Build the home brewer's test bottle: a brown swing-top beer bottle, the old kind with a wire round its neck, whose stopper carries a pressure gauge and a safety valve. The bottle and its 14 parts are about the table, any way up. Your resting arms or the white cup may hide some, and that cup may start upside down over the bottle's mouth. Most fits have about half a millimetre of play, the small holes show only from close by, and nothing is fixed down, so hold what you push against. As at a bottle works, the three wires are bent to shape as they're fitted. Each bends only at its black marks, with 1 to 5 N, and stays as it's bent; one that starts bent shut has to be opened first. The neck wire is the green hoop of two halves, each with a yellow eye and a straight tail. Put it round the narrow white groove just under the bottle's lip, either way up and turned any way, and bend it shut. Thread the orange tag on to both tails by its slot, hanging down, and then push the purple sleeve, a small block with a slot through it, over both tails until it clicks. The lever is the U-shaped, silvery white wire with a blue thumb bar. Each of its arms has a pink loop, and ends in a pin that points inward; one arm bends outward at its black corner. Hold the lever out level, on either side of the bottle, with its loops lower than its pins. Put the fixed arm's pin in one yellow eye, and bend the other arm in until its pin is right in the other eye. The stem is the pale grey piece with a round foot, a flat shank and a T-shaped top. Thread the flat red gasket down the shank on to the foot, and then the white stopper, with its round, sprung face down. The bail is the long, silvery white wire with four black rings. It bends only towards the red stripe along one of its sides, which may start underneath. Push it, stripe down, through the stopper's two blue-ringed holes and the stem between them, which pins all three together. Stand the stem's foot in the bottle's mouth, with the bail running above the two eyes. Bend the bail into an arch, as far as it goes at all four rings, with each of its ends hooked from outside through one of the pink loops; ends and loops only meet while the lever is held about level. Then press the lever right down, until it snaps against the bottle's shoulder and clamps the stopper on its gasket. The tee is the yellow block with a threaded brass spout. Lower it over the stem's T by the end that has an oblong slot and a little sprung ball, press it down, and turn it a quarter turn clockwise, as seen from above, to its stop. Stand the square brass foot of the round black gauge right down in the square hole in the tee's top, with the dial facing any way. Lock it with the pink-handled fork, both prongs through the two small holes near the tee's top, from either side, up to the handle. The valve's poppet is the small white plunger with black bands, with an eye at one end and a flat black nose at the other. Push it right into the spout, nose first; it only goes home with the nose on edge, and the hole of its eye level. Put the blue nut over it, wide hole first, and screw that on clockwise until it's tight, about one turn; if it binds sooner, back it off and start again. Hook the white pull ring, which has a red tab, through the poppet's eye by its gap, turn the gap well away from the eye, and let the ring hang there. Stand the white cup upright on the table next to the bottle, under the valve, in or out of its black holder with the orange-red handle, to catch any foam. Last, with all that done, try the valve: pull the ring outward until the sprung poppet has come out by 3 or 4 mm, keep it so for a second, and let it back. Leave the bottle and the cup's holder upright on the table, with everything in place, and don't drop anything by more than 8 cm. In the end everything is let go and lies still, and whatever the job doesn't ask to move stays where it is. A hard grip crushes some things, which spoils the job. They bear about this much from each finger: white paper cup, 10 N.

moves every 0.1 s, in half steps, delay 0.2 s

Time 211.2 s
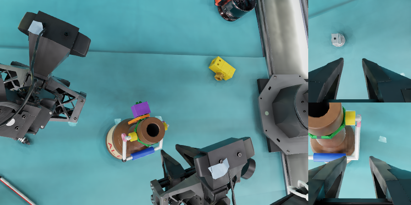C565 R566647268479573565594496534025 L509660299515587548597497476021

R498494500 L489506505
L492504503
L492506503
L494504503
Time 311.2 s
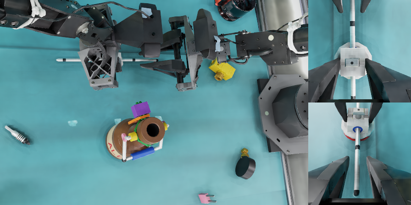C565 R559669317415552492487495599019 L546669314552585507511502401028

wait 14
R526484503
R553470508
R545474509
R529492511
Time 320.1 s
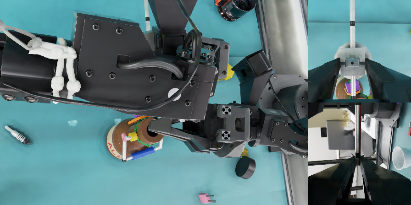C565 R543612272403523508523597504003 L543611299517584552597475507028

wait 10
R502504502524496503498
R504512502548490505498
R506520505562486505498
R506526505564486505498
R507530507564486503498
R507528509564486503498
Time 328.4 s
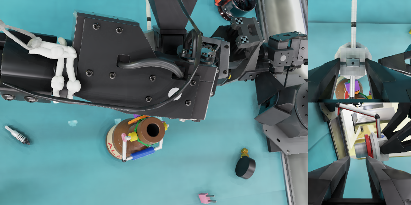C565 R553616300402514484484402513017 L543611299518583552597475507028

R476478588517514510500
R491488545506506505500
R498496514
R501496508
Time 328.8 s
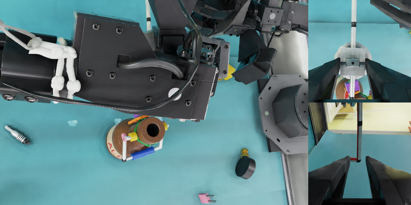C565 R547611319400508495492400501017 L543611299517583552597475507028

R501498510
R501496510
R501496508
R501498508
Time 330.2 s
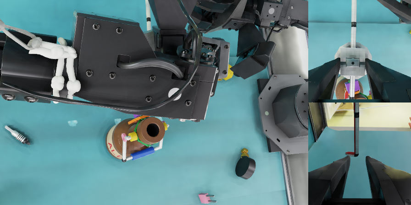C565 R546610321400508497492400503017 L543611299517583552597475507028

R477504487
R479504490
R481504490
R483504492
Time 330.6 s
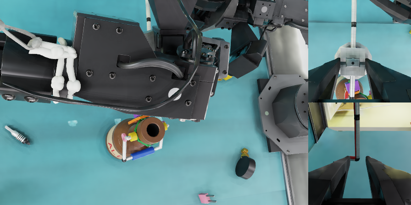C565 R543611321400508497492400504017 L543611299517583552597475507028

R483502490
R483502490
R489500489
R493500489
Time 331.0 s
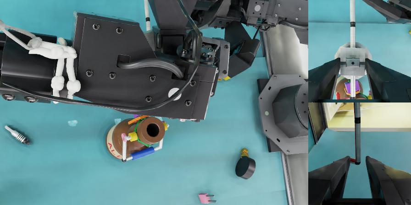C565 R540611321400509497491400504017 L543611299517584552597475507028

R497498488
R497500488
R497500490
R497500490
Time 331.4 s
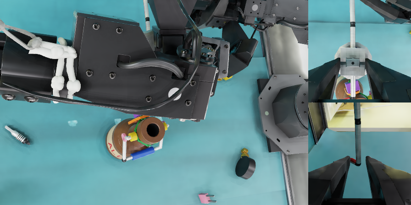C565 R539611321400509497491400504017 L543611299517584552597475508028

R497500490
R499500492
hold
hold
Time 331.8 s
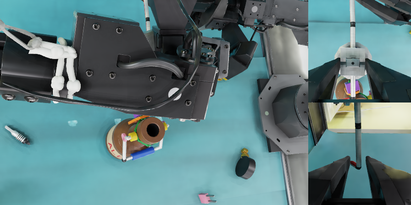C565 R539611319400509496491400503017 L543611299517584552597475507028

hold
R502500502498500500483
R502502502498500500483
R502500504498500500494
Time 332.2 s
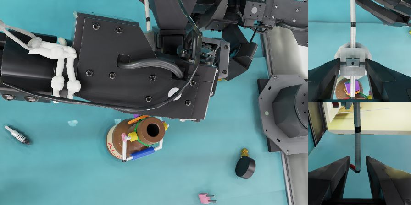C565 R539611319400509496491400503012 L543611299517584552597475507028

hold
hold
hold
hold
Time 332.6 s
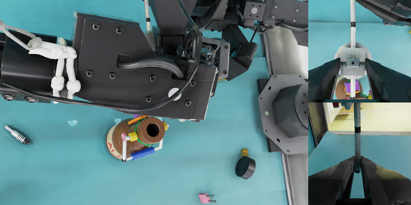C565 R539612319401509496491400503003 L543611299518584552597475507028

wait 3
R500506498481502492498
R502514496462504482498
R504518496454508477498
R507512495454508477498
R507508491454510477498
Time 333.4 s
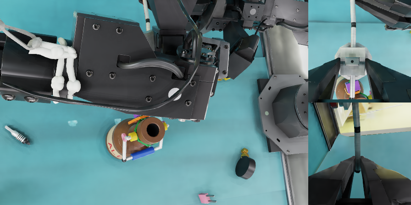C565 R539614319401516495484403519003 L543611299517584552597476507028

R507506491456512477497
R509500491458514477497
R509496489458516479497
R509492489464516482497
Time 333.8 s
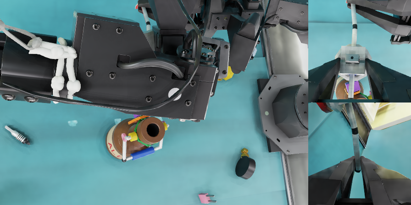C565 R541619318405530495471418550004 L543611299517583552597475507028

R509488491467516484496
R509486489465518488496
R507484487463520490496
R505480487460522496496
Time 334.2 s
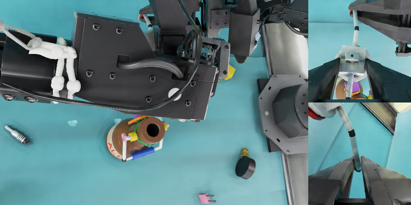C565 R543622316410542495467440573005 L543611299518583552597475507028

R503478486460524502496
R501476490475516505496 L498500502
R503474494489508505496
R502474496497504506496
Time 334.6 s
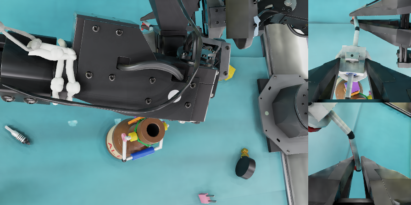C565 R543624314412547494475462589005 L543611299518583553597475506028

R502474498501502506496
R500472498501502508496
R502472500501502508496
R502476498501502506496 L500504500
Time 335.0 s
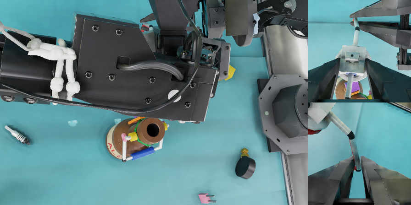C565 R544624314412547494476466591005 L543610299518583553597475506028

R500480498 L498508500
R500486498 L498510500
R500488498 L498512500
R500492498 L496516500497498506490
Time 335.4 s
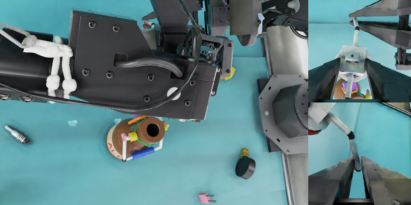C565 R544622314411545496478464591005 L544609299520583553596473506028

R500492498 L496516500497498506490
R500494498 L496516500499498506490
L496518502499498508490
L496520500497500506490
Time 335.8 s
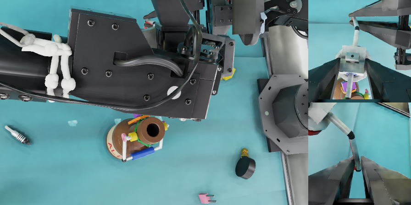C565 R544621314411545496478464591005 L544608299520583553596472506028

L496520500499500508490
L496520502499498508490
L496520500499498506490
R498500498500498500514 L496522502499500508490
R498500498500500500514 L496522502499500508490
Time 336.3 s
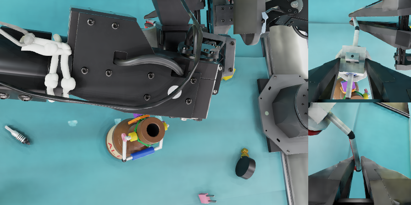C565 R544621314410544496478464591005 L544608299521583553596472506028

R498502500500500500509 L496520502499500506490
R497524506
R499528506503500494500 L502492500
R499528506503500494500 L502492500
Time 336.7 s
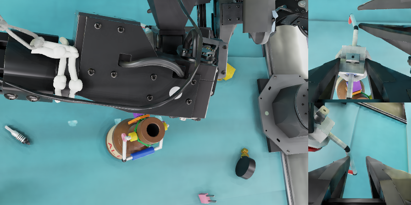C565 R544617313409541495479464591017 L543612299516584551597477508028

R500522504 L502492500
R502516502 L502492500
R502512502 L500492500
R502510500 L500494500
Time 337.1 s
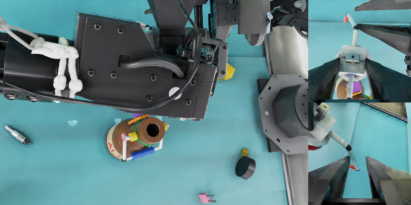C565 R543619313410542496479464591017 L543612300517584552597476507028

R504508502 L500496500
R502504502 L500494498
L498496500
L498496500
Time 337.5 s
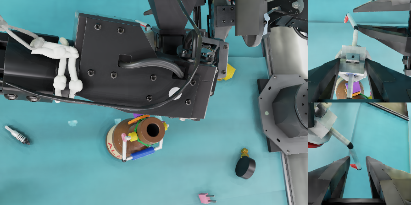C565 R544620313410543496478464591017 L543612300517584552597476507028

L498496500
hold
hold
hold
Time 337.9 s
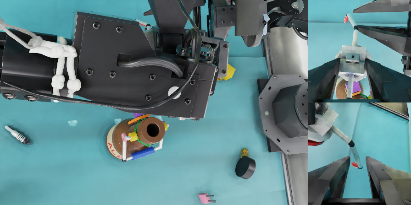C565 R544620313410543496478464591017 L543611300517584552597476507028

hold
R519494496500498500500
R535486490
R547490457497488506500
R550496427497480510500
R553512399495476513500 L477502491502504502490
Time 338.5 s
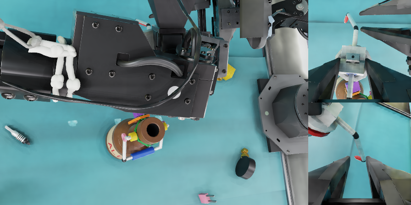C565 R547620312410544495477464590017 L543611300517584552597475507028

R555520379492472515500 L454504483502510502490
R559524386490478517500 L477512473510536501490
R561524404492484517500 L510522467518560502490
R562528432496494516500 L547534453528584503490
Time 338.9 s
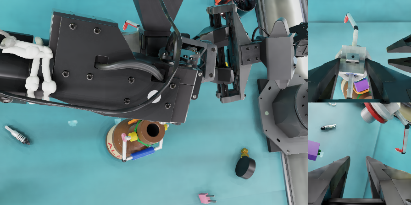C565 R557624297409538482467461586017 L538612298519583552597476502028

R564530449498500514500 L567540441534596504490
R567540471503506510500 L566538433536596504490
R570546485507510507500 L560534426536592504490
R547532493504508504500 L549532421534588502490
